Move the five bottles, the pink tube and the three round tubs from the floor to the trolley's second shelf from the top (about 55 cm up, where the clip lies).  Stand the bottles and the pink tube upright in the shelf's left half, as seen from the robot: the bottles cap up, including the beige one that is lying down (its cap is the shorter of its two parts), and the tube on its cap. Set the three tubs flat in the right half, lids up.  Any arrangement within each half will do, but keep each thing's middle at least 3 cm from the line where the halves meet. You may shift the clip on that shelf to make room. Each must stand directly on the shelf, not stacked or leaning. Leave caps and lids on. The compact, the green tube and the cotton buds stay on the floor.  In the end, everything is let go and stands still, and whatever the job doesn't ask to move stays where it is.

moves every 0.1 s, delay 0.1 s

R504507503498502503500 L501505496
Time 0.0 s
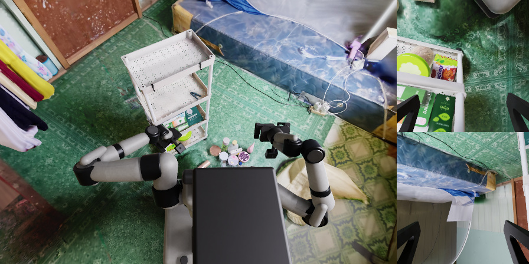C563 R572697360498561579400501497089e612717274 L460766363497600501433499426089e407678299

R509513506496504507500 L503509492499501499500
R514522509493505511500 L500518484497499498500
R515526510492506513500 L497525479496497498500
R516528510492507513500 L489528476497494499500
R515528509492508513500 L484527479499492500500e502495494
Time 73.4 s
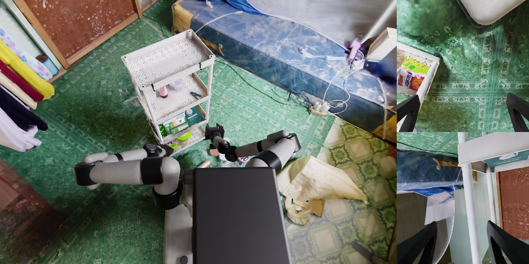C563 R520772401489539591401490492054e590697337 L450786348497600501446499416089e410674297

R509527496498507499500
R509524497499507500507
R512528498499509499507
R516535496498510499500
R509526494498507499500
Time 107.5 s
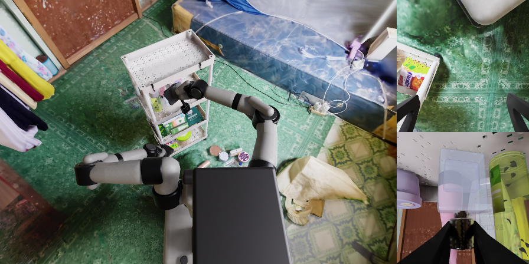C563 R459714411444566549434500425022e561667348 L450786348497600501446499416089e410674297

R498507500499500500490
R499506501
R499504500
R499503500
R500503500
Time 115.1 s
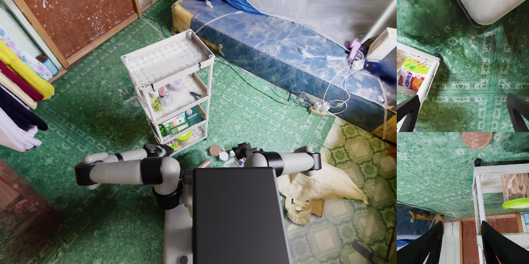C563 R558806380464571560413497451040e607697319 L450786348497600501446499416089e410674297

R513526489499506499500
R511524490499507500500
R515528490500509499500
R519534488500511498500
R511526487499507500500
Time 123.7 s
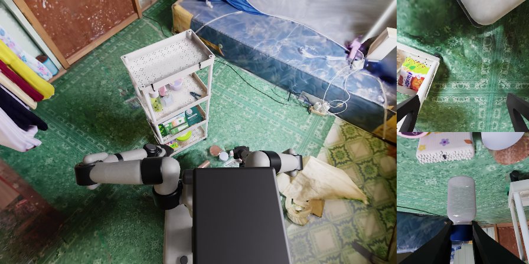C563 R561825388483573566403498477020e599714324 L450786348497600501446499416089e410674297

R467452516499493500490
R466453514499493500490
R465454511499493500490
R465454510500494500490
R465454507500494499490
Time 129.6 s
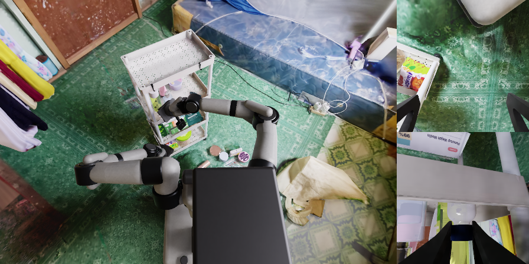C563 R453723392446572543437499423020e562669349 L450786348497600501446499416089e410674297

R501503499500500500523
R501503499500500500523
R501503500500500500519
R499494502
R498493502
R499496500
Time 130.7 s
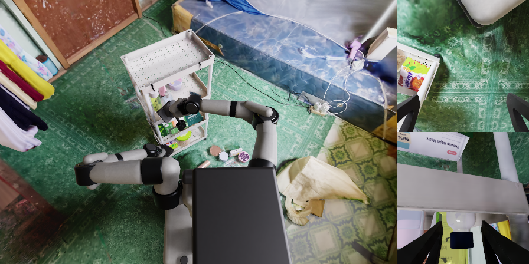C563 R454725391446572543437499422041e562669348 L450786348497600501446499416089e410674297

R509496497500501499500
R517491493501502498500
R523490489501502498500
R522492485
R518496481
R514500478
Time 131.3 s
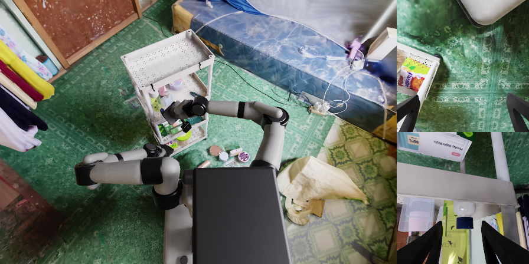C563 R461720386447572545437501423041e569665345 L450786348497600501446499416089e410674297

R510502476
R508502478
R511512486498503500500
R515522493497504500500
R520531496496505499500
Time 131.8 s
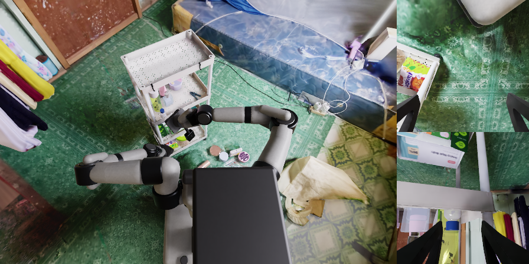C563 R466722377447572545435500424041e575664342 L450786348497600501446499416089e410674297

R521533497496506499500
R516526497497505500500
R516526499497505500500
R518530500497505499500
R522536500496506498500
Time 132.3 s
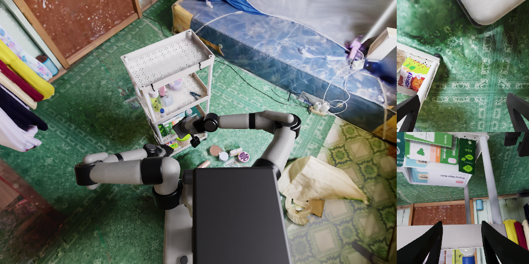C563 R474736376451574545429496429041e581669341 L450786348497600501446499416089e410674297

R515524501497505499500
R514522504498505500500
R517527506498506499500
R524536505496507498500
R518527503497506499500
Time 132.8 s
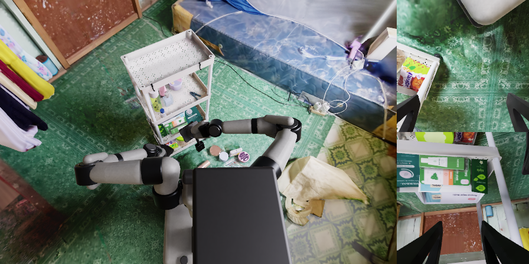C563 R481749377456577546424494436041e584676341 L450786348497600501446499416089e410674297

R516525503498506499500e507517499
R517530503497506499500
R520537502496507499500
R514525501498504499500
R512524500498504500508
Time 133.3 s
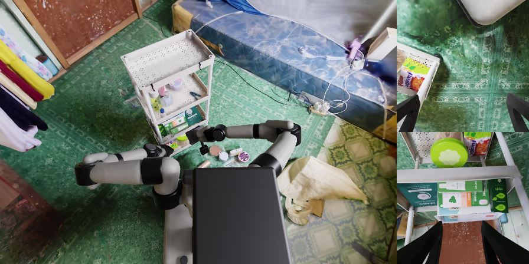C563 R489763379461579547418493444041e587683340 L450786348497600501446499416089e410674297

R515528502498505500508
R521536502497507499505
R513525497497504499500
R511523499498504500509
R514528502498505500509
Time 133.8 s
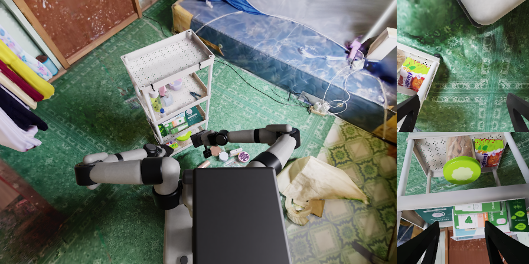C563 R496774381466581548413492451049e588690339 L450786348497600501446499416089e410674297

R519537500497506500505
R511524496497503500500
R510522497498503500510
R514527501499505500510
R519536500498507500506
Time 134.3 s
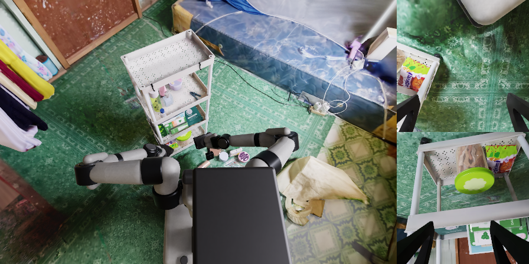C563 R502786383470581550409492459061e589696338 L450786348497600501446499416089e410674297

R510525495497504500500
R510523497498503500510
R515527500499505500510
R520534499499507499506
R511524496498504499500
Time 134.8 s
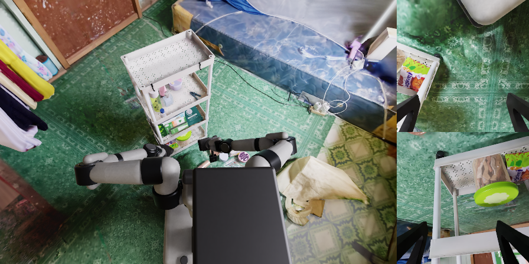C563 R511800385476582552405493469072e590703337 L450786348497600501446499416089e410674297

R510523496499503500508
R513527499499505500508
R519535498499507499505
R511524496499504500500
R508522496499504500505
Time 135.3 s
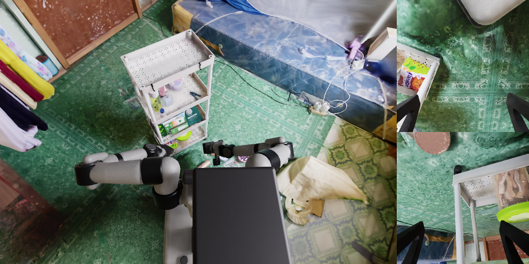C563 R520813384484583553403495478080e589711335 L450786348497600501446499416089e410674297

R512525499500505500505
R519532499500507499500
R512524494499504500500
R509522495499504500500
R512525498500505500500
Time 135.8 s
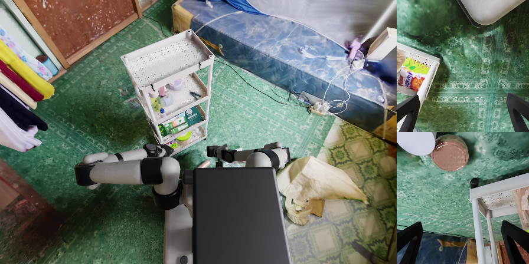C563 R528825384490583554401496487083e588718332 L450786348497600501446499416089e410674297

R519531498500507500500
R510524493499504500500
R508523493499504500500
R511524497501505500500
R516527497501506499500
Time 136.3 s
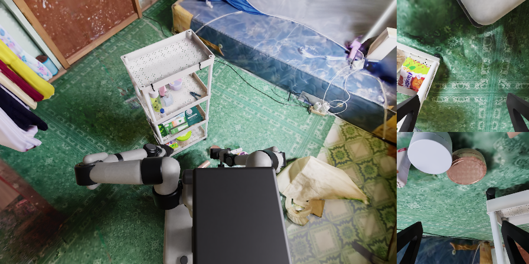C563 R535836385496583556400498497083e585725330 L450786348497600501446499416089e410674297

R511524491499504500500
R505518493499503501500
R504514497500503501500
R505512498501503500500
R504511496
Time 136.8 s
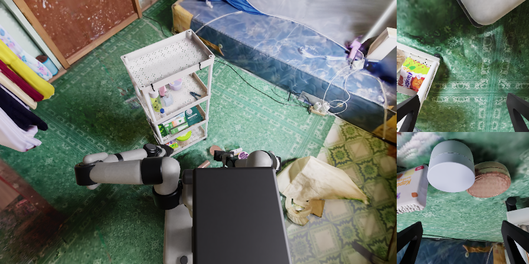C563 R543845384502582557400499505083e582732327 L450786348497600501446499416089e410674297

R502511494499502500500
R501508498
R500506499
R501506498500501501500
R501506497
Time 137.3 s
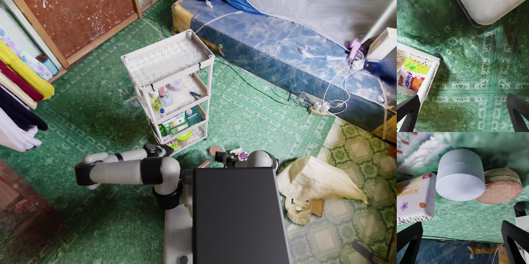C563 R545849383505582557400500508083e581734326 L450786348497600501446499416089e410674297

R501506497500501500500
R499505498
R497503498
R497501499
R498501499
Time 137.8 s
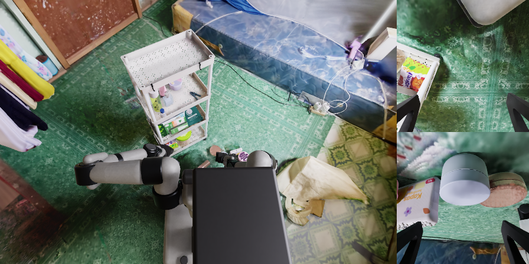C563 R546851383506582557400500510083e580736326 L450786348497600501446499416089e410674297

R498501499
R498501499
R498501499
R498501499
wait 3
R500508501
R500517501
R498520499
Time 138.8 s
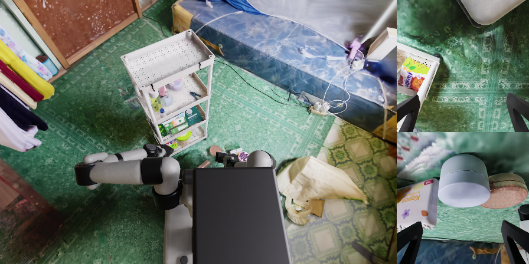C563 R547853384506582557400500510083e578737326 L450786348497600501446499416089e410674297

R494518497
R494510498
R496508500
R499509501
R499508499
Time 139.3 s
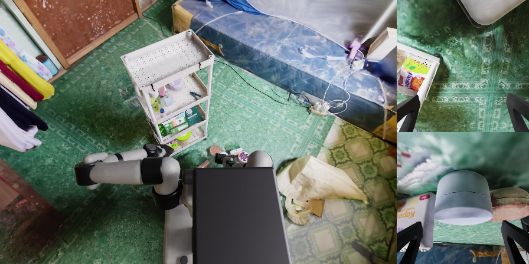C563 R546859385506582558401500510083e571742325 L450786348497600501446499416089e410674297

R497507498
R497506500
R498506500
R498505498
R498505499
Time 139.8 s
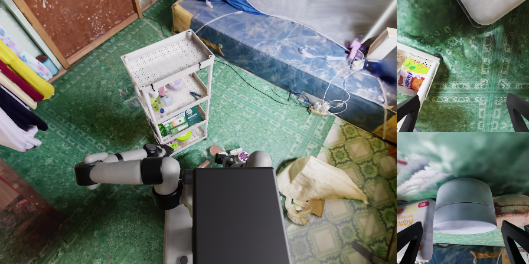C563 R546862385506582557401500510083e566744325 L450786348497600501446499416089e410674297

R499505501
R498504501
R496503499
R497502498
hold
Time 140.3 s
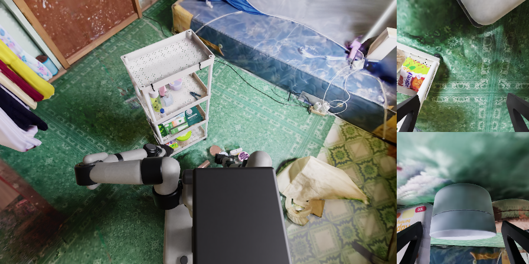C563 R546864385506582557400500510083e562745326 L450786348497600501446499416089e410674297

hold
hold
R506499502500501499484
R511496505501502498484
R510497505501502498480
R507498503500501498490
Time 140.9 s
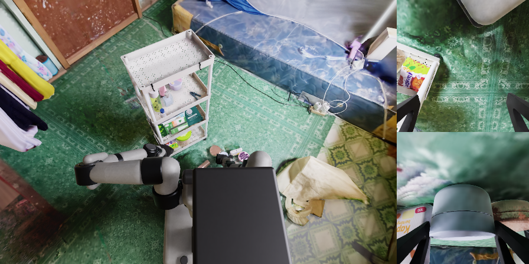C563 R546864385506582557400500510066e562745326 L450786348497600501446499416089e410674297

R505499502500501499492
R504498503501501499493
R504499502500501499493
R503496501500501499460
R503493501
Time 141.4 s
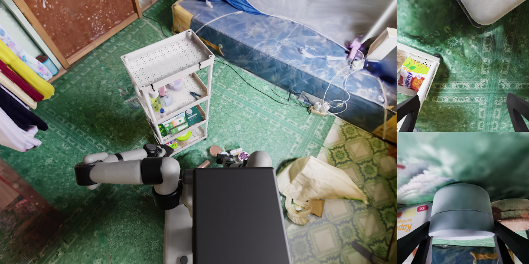C563 R547864385507582557401501510064e563744326 L450786348497600501446499416089e410674297

R503492501
R505492501
R505491500
R504491500
R504490500
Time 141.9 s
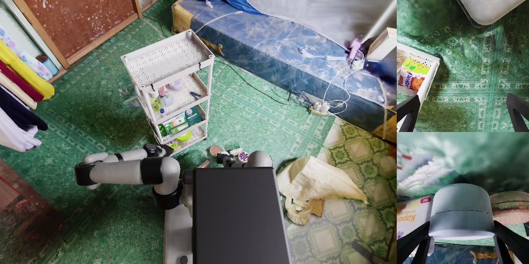C563 R547860385507582557400501510064e569742325 L450786348497600501446499416089e410674297

R504489500
R501488502
R500487504
R497485506
R497485505
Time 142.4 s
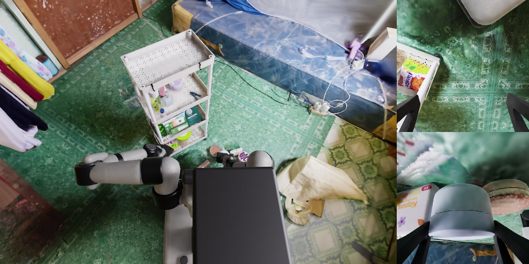C563 R546855385507582557401501510064e575738326 L450786348497600501446499416089e410674297

R495481504500500500490
R494478504499500501490
R492470508
R491463510
R486454511
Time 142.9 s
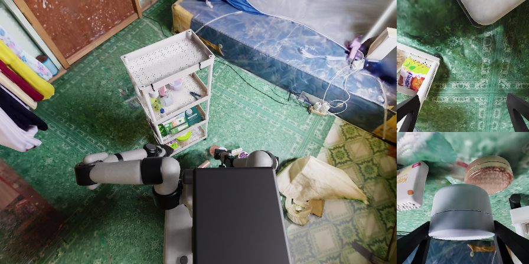C563 R540843387505582557400500510064e581731329 L450786348497600501446499416089e410674297

R483448511500499500490
R483444512
R486442513
R486442512502500500490
R486442510
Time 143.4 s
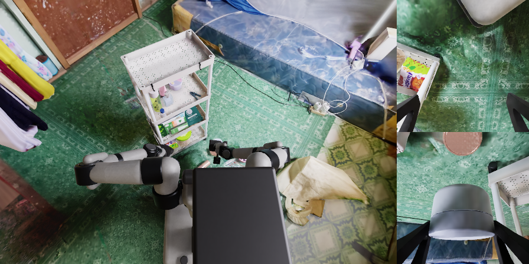C563 R530816391504582557400499508064e588716333 L450786348497600501446499416089e410674297

R487442509502499500490
R487441509
R489441508503500499490
R489441507503500499490
R490440507504500499490
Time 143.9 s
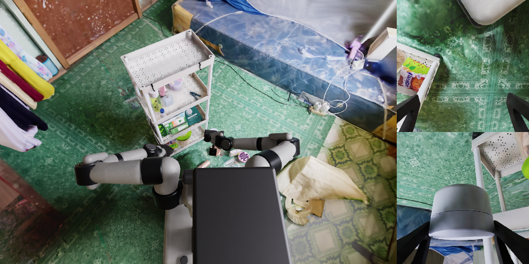C563 R522787394502580560400498506064e593700335 L450786348497600501446499416089e410674297

R491438507504501499490
R491439505505501499490e506474496
R491439505505500499490e505476496
R491441503505500499490
R492440503506500498490
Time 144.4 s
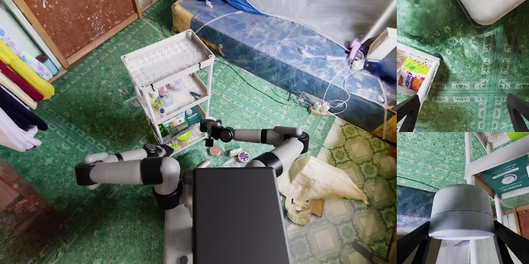C563 R516757396503575566400498506064e595686335 L450786348497600501446499416089e410674297

R491439502508500498490
R490439501508500499490
R490441501508500499490
R491442502508500499490
R492451500507500499490
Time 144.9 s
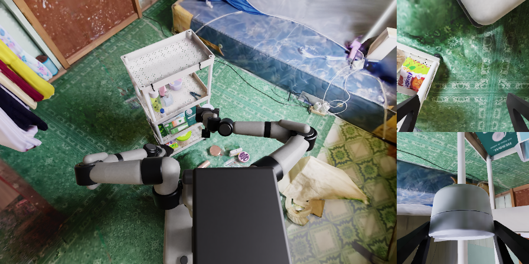C563 R511727397504566575400499506064e594673333 L450786348497600501446499416089e410674297

R493458500506500499490e494471493
R497479499503500499490e495479494
R499490501
hold
hold
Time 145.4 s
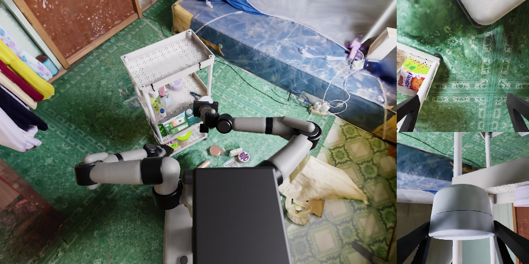C563 R509713397505560580400500506064e593664331 L450786348497600501446499416089e410674297

hold
hold
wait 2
R495501509499501500490
R491502518498502499490
R486502526498504499490
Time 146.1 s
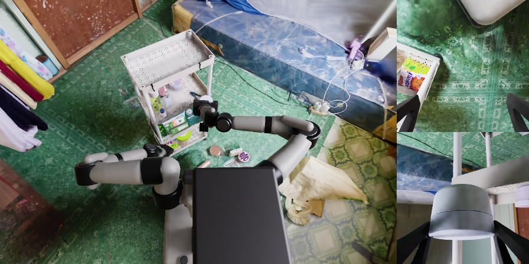C563 R508714400506561579400500507064e591665332 L450786348497600501446499416089e410674297

R484504529498505499490
R484503528499505499490e472502520
R484502525499505499490e473499517
R483498524500504500490
R484496524500504500490
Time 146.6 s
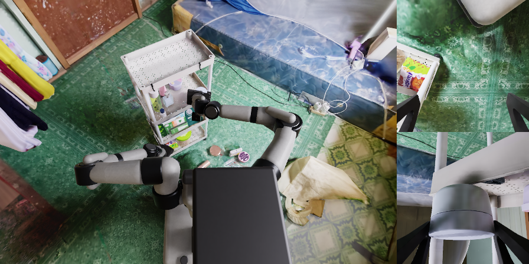C563 R501716414513563577401501516064e579668342 L450786348497600501446499416089e410674297

R486500524499504500490
R487505523497505500490
R485509522495504501490e473503511
R483510522493502502490e472503510
R484508519494501503490
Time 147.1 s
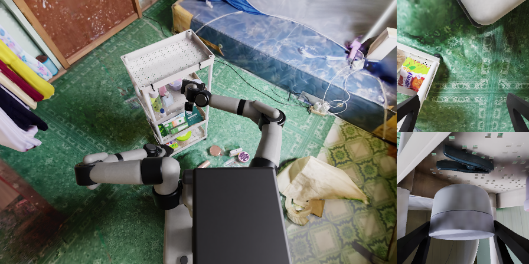C563 R496718428519566573403501525064e567671348 L450786348497600501446499416089e410674297

R486508516494501504490
R489511513493501503490
R492512512493501502490
R492507506496500502490
R492506503496500502490
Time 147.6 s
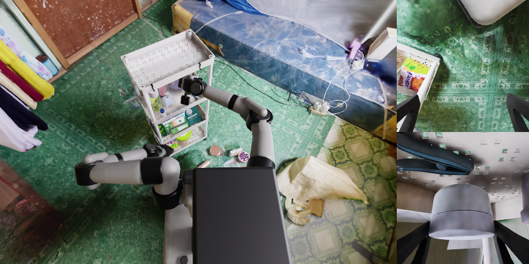C563 R492722436519574565404500528064e557674351 L450786348497600501446499416089e410674297

R494507503495500502490
R495507503495500502490
R496506501497499501490
R497504500498499501490e495497500
R499503500498500500490e496496499
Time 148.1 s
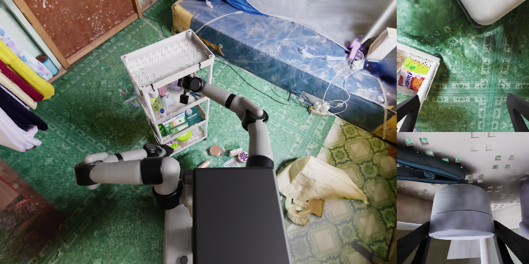C563 R491726438518578560404500529064e554676352 L450786348497600501446499416089e410674297

R501503500
R501506498498500499490
R501505498
R501504498
R501504498
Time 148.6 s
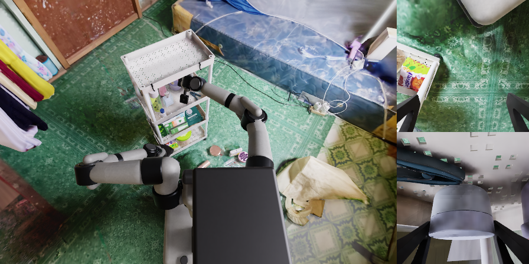C563 R491726439518578559404500529064e553675352 L450786348497600501446499416089e410674297

R501504498
R501504498
R501504498
R501504498
R501504499
R501504498
R500504498499500500515
R500504498499500500515
R500504498499500500514
R500498501
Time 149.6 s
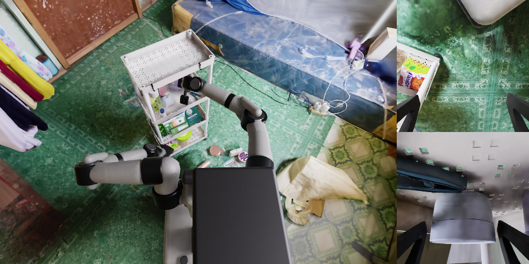C563 R491728438518579558404501529076e553676352 L450786348497600501446499416089e410674297

R499495501
R500497501
R500497501
R499497501
R499498501
hold
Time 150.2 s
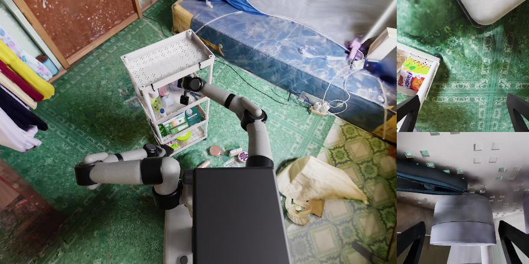C563 R491728438518579558404501529077e553676352 L450786348497600501446499416089e410674297

hold
hold
R501495492500501499500
R503490483501503497500
R498489476501502497500
R496492475
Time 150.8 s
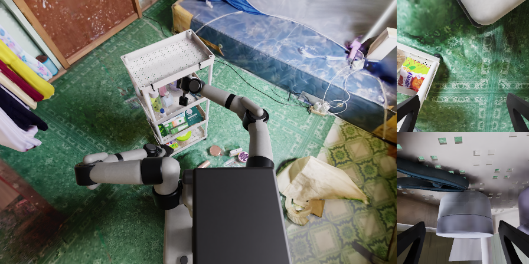C563 R491725433521578559405502530077e555674351 L450786348497600501446499416089e410674297

R500495479502498500500
R505496483504495501500e519484491
R514496484506494500500e524481487
R517492484507494499500
R517493481507494499500
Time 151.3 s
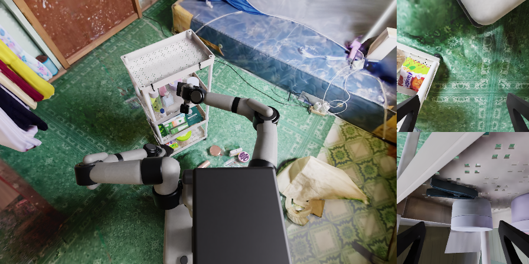C563 R492723422517575564403501524077e563668347 L450786348497600501446499416089e410674297

R518496479507494499500
R520498476508493499500
R520497476508493499500
R521498475508493499500
R520497475508492499500
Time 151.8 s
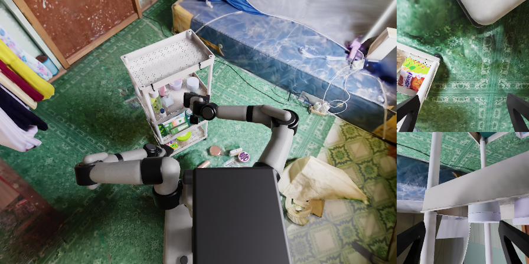C563 R500722410509566575401501511077e576662340 L450786348497600501446499416089e410674297

R517504477504495500500
R514509481500499501500
R511519481495501503500
R509527479492502504500
R507528481492502504500
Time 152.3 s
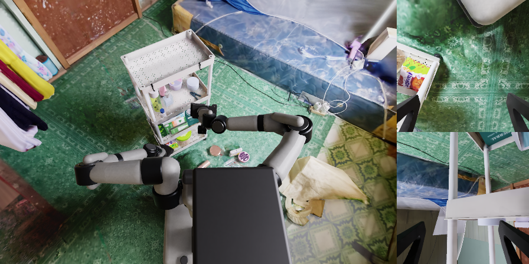C563 R507726399505565576400500507077e585660333 L450786348497600501446499416089e410674297

R505532482492503504500
R503534484492503504500
R503538484490503504500
R500524489494501503500
R499524492495502504500
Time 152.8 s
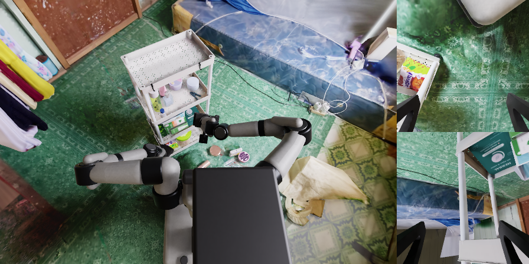C563 R510741392505575566401496512077e587667335 L450786348497600501446499416089e410674297

R499531492494503504500
R500541489492504504500
R498527492494502503500e502520506
R497525493495502504500e501521505
R498531494495503504500
